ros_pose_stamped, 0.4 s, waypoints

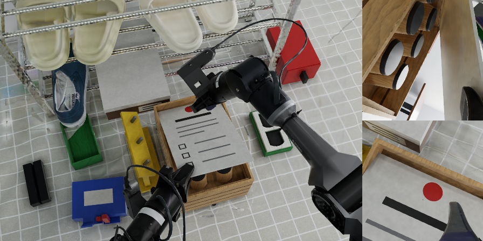R 460 -80 192, 40 19 -90, 48 -88 2, 34. L 280 9 207, 68 -66 -32, 42 0 91, 3. Camera 19 79 997, 43 -10 -90, -22 -98 0
right_pose: {position: {x: 0.4600, y: -0.0802, z: 0.1922}, orientation: {x: -0.943, y: -0.241, z: -0.224, w: 0.044}}
right_gripper: {position: 0.0341}
left_pose: {position: {x: 0.2802, y: 0.0087, z: 0.2070}, orientation: {x: 0.692, y: 0.423, z: 0.147, w: 0.566}}
left_gripper: {position: 0.0030}

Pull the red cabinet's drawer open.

right_pose: {position: {x: 0.4627, y: -0.1373, z: 0.2063}, orientation: {x: -0.941, y: -0.237, z: -0.235, w: 0.046}}
right_gripper: {position: 0.0340}
left_pose: {position: {x: 0.2738, y: 0.0308, z: 0.2514}, orientation: {x: 0.711, y: 0.391, z: 0.182, w: 0.555}}
left_gripper: {position: 0.0000}
